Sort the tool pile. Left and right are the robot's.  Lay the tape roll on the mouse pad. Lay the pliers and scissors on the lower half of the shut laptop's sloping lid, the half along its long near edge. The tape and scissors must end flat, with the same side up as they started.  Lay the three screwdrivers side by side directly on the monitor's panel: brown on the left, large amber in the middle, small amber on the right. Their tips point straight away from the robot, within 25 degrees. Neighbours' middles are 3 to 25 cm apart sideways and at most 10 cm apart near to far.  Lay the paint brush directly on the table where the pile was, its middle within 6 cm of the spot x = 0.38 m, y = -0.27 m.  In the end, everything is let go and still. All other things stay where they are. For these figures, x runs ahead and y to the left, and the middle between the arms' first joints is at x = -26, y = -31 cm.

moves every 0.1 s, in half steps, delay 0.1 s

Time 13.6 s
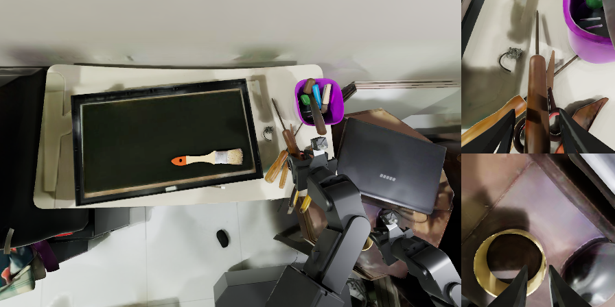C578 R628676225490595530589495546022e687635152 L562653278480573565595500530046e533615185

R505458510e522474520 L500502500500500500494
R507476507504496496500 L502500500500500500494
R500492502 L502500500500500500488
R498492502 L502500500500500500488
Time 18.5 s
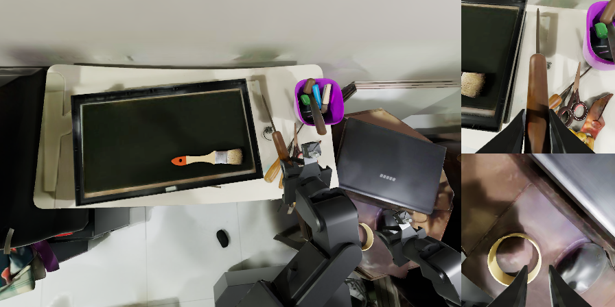C578 R628669226488594532589496546022e692628158 L545633271481572566597501526025e510610182

R512494505 L361490482506506499500
R506496502 L357504476504504498500e410514424
R506496502e513480511 L357508476502504498500e418512423
R506496502e515478515 L357504480502502496500
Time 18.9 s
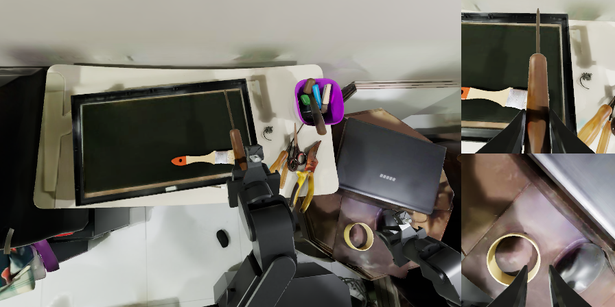C578 R628669226488594532589496546022e693626160 L518629269485569570598501520025e490608170

R495478514504506498500 L353500482504502498500
R476462520506514500500 L347502481504502500500
R439434531512520503513 L341510477500500500500
R403414536513526509513e421500576 L339516477498498500500
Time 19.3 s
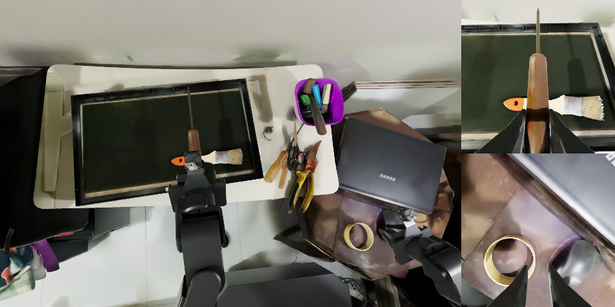C578 R629665228493594534593493537024e691624164 L493627267491566575599499513025e476605158

R374406542515528511517e398490596 L339512479500498500500
R378406548518528505511 L339512479500498500500e465476461
R368434545513532507516 L337510478502498500500e472474472
R371454551514534503511e365400627 L337512478502496498500
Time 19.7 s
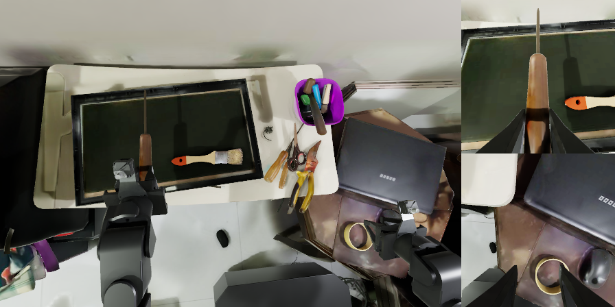C578 R607647235495590544599499513046e672621181 L466628264494565576600501507025e467599150

R373478556512534497516 L357524484500494498500
R369494553510536499511 L376526494500492496500
R378516548508536501515 L430550502496494498500
R398528548508538501509 L465566507494492498500
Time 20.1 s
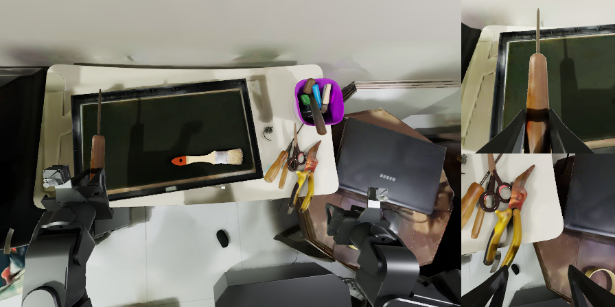C578 R580641245502585553599503490065e643608197 L442629263494562579600501507025e465593150

R448538544502528498505 L509568511496500496500
R481552531494514498500 L525554514
R509548513492508499500 L513536507
R522534506492510499500 L504532502
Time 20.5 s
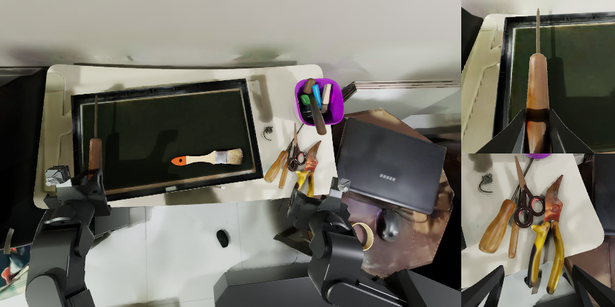C578 R566644252508582557598505479071e622611194 L439639263494562578600500508025e467593155

R512512503496504500500 L508524503
R510510503 L515516507
R510508503 L517508509
R508508503 L517508509
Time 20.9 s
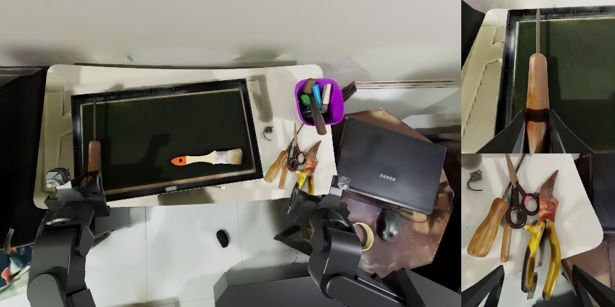C578 R567646252509582556597505478071e623612193 L438641263493563577600500509025e468593155

R510508503 L515508507
R510508503 L515508507
R508508503 L511506507
R506508502 L508504505
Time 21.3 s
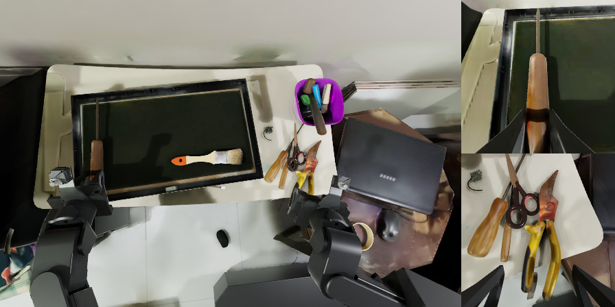C578 R567646252509582556597505478071e623612193 L439642263493563577600500509025e468593156

R508508503 L508504505
R510510503 L510504505
R510510503 L510504505
R510510503 L510504505
R510510503 L510504505
R508508503 L510504505
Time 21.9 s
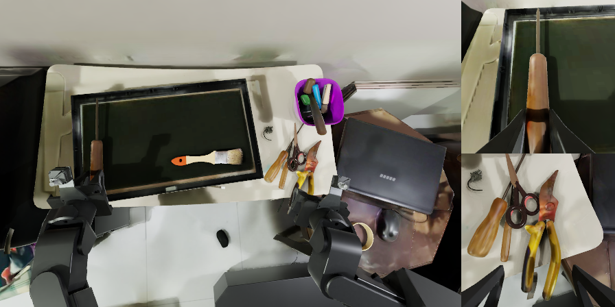C578 R567646252509582556597505478071e623612193 L439642263493563577600500509025e468593156

R506508500 L508504503
R506506500 L504502502
R504504500
R504504500
R502504500
R504504500
R504506500
R504504500
R502504498
R502504498
R502504500
R507520513 L502504496
R514538525 L502508494
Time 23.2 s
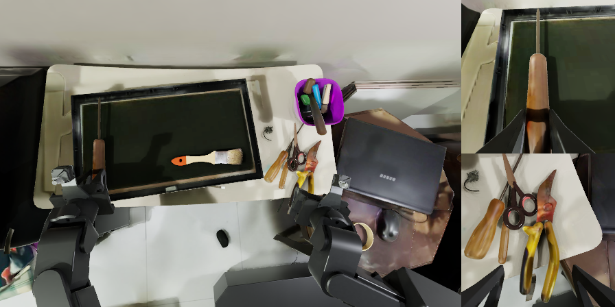C578 R568646253509582556597504477071e623613193 L440642264494563578600499509025e468593156

R522554522494502500500 L502506496498500500518
R515554515 L502504496500500500518
R503540510 L502502498500500500513
R500532506 L502504496
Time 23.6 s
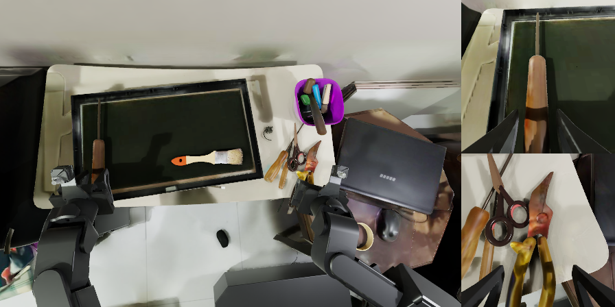C578 R572654259510582556597503477071e624616191 L440642264493563578600500509040e468594156

R496530500 L503488492
R498532500 L501470490
R496526496 L501442486
R495520494 L486422477
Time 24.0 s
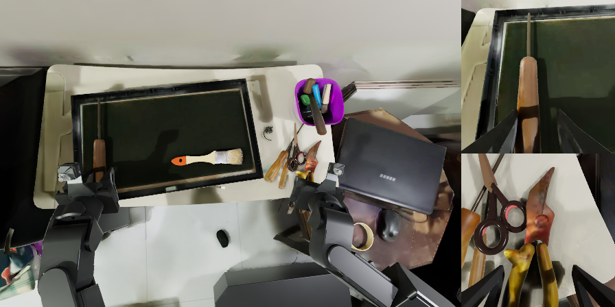C578 R573659260510583555597503477071e622618190 L443640265495564576600499507041e468594155

R493510493 L478424474
R493506493e500492506 L484442479
R492506495500500500494e501492506 L493474485
R496502498500496498494 L493490489
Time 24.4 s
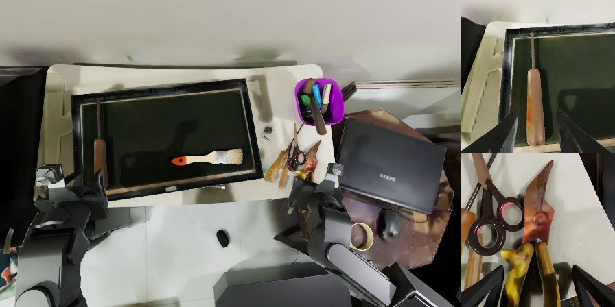C578 R572660260510583555597505476071e622617190 L442629262494563577600500507041e465592151

R500504496500498498488 L485496487
R500502498500498498488 L485496487
R496502496500498498488 L485496487
R498502498500498500488 L485496487
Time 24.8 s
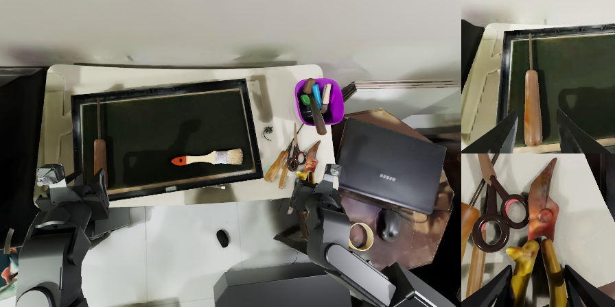C578 R571660260509583555597505477054e622617190 L443628263494563577600500507041e465592150

R496500498500498500488 L485496487
R496502498500498500494 L485496487
R496502498500500500494 L485496489
R513498493500500500494 L493498493
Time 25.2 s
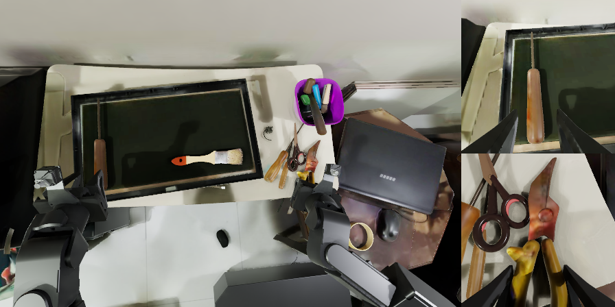C578 R571660260509583555597504477052e622617190 L441628261494563577600500508041e464592150

R531494489500500500504 L498498498
R547484486
R555474491
R543444492506496499500
